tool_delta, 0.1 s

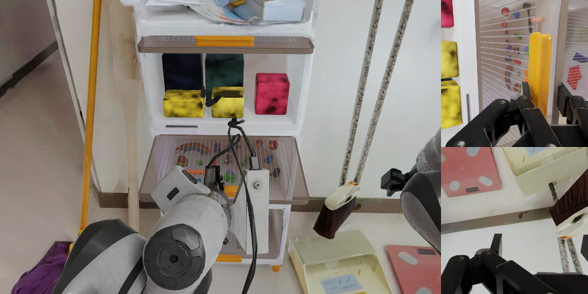R 426 540 595, 14 87 48, -96 0 27, 89. L -2 488 546, 14 50 86, -1 87 -50, 34. Camera 947, 0 56 83, 100 0 0

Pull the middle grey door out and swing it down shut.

R500500500500500500501 L501508501499504500516
